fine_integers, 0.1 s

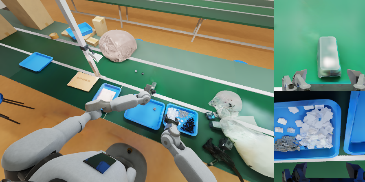R 495 -236 132, 71 0 -71, 1 100 0, 69. L 722 9 50, 74 1 -67, 2 -100 1, 73. Camera 171 -101 922, 46 23 -86, 42 -91 -2
49537,-23617,13167,154,23572,-3,6904,72192,924,5035,-28684,-319,-12789,7323

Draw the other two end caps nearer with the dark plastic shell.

49519,-23592,13164,138,23573,5,6994,72803,621,4614,-28649,-317,-12799,7236
